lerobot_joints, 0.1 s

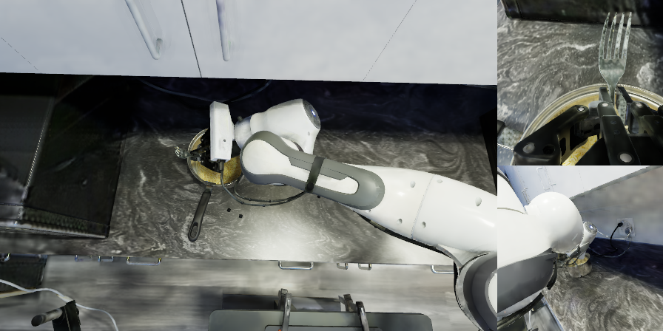R joints -41 72 64 -108 -15 151 96, 597 337 106, -6 80 -60, 100 7 -1, 13. Camera 338 194 842, 30 0 -95, 0 -100 0
{"j1.pos": -40.7, "j2.pos": 72.3, "j3.pos": 63.9, "j4.pos": -107.6, "j5.pos": -15.1, "j6.pos": 150.7, "j7.pos": 95.8, "grip.pos": 15}

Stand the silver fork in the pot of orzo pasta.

{"j1.pos": -40.6, "j2.pos": 72.2, "j3.pos": 63.7, "j4.pos": -107.6, "j5.pos": -15.2, "j6.pos": 151.1, "j7.pos": 95.5, "grip.pos": 41}
